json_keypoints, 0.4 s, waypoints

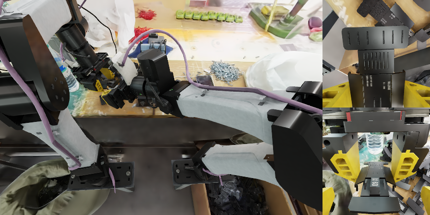R 251 114 889, 44 83 -36, 88 -47 -1, 94. L 270 156 867, -17 -29 -94, 88 -47 -1, 49. Camera -78 -5 1272, 52 -5 -85, -5 -100 3
{"right": {"points": [198.7, 15.3, 931.6, 200.5, 141.3, 889.1, 301.5, 87.5, 888.0]}, "left": {"points": [290.5, 191.0, 979.6, 300.2, 139.5, 866.3, 239.6, 171.8, 867.3]}}

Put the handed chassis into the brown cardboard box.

{"right": {"points": [198.9, 14.4, 931.5, 227.5, 126.1, 888.8, 274.5, 101.2, 888.3]}, "left": {"points": [290.7, 190.9, 979.6, 282.1, 149.1, 866.6, 258.5, 161.6, 867.0]}}
